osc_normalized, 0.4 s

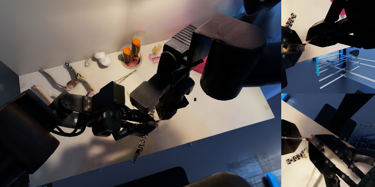R 296 -93 90, -25 13 -96, 84 53 -15, 2. L 278 -43 91, -21 -75 -63, -98 18 11, 15. Camera 163 13 698, 33 -9 -94, -27 -96 0

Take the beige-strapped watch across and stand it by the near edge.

[-0.001, 0.000, 0.000, 0.004, 0.002, -0.004, 1.00, 0.001, -0.003, 0.003, 0.006, 0.002, -0.005, 0.32]
